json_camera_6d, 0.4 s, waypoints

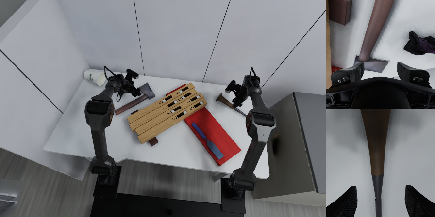R 432 -41 1156, 4 39 92, 63 -73 28, 55. L -177 -107 1181, 22 14 97, -83 -49 26, 72. Camera 1089, 2 -46 -89
{"right": {"position": [0.432, -0.041, 1.156], "rotation": [-0.778, -0.568, 0.271, 0.628, -0.726, 0.280], "gripper": 0.055}, "left": {"position": [-0.177, -0.107, 1.181], "rotation": [-0.513, 0.859, -0.011, -0.830, -0.492, 0.262], "gripper": 0.072}}

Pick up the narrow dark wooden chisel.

{"right": {"position": [0.432, -0.041, 1.156], "rotation": [-0.776, -0.568, 0.273, 0.629, -0.726, 0.279], "gripper": 0.054}, "left": {"position": [-0.151, -0.081, 1.174], "rotation": [-0.761, 0.638, 0.119, -0.563, -0.740, 0.369], "gripper": 0.072}}
